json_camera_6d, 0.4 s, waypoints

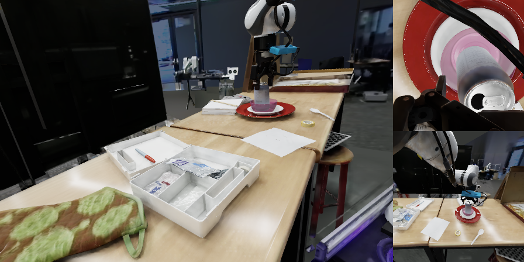R 301 -188 917, 9 93 35, -78 28 -55, 94. Camera 286, -10 -93 -35
{"arm": {"position": [0.301, -0.188, 0.917], "rotation": [0.612, 0.222, -0.759, -0.785, 0.285, -0.550], "gripper": 0.094}}

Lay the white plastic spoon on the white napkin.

{"arm": {"position": [0.336, -0.231, 0.877], "rotation": [0.496, 0.256, -0.829, -0.862, 0.256, -0.437], "gripper": 0.049}}
